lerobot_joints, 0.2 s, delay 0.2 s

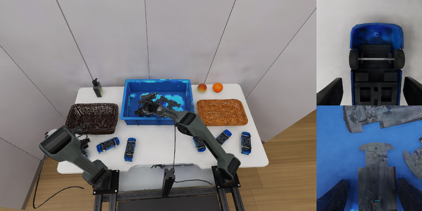R joints 48 147 -117 -25 46 50, 421 87 17, 41 10 -90, 24 -97 0, 59. L joints 48 96 -28 -6 21 22, 162 470 34, 11 6 -99, 52 -86 1, 69. Camera -192 35 1018, 55 -2 -84, -4 -100 0
{"right_j1.pos": 47.9, "right_j2.pos": 147.2, "right_j3.pos": -117.0, "right_j4.pos": -24.7, "right_j5.pos": 45.8, "right_j6.pos": 50.4, "right_grip.pos": 59, "left_j1.pos": 47.9, "left_j2.pos": 95.8, "left_j3.pos": -28.5, "left_j4.pos": -6.1, "left_j5.pos": 20.8, "left_j6.pos": 21.8, "left_grip.pos": 69}

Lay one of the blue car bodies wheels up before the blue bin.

{"right_j1.pos": 47.9, "right_j2.pos": 147.6, "right_j3.pos": -117.1, "right_j4.pos": -24.8, "right_j5.pos": 46.4, "right_j6.pos": 50.2, "right_grip.pos": 47, "left_j1.pos": 48.0, "left_j2.pos": 95.8, "left_j3.pos": -28.5, "left_j4.pos": -6.3, "left_j5.pos": 20.8, "left_j6.pos": 22.7, "left_grip.pos": 48}
